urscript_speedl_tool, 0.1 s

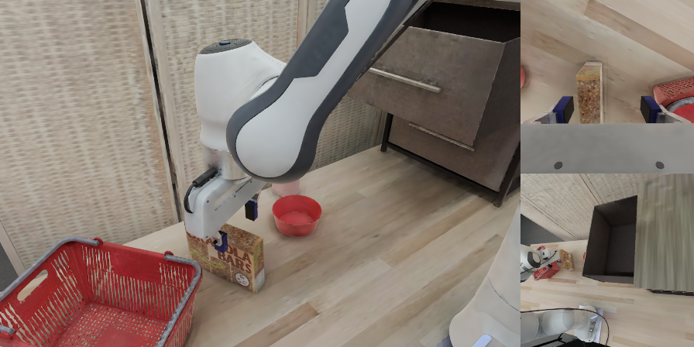R -47 397 461, 0 100 0, -52 0 -85, 79. Camera 566, -1 53 85, 100 2 0

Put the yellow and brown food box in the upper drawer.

speedl(in_tool([-0.104, -0.054, 0.002, 0.02, -0.03, -0.01]), a=5)
rq_move(49)
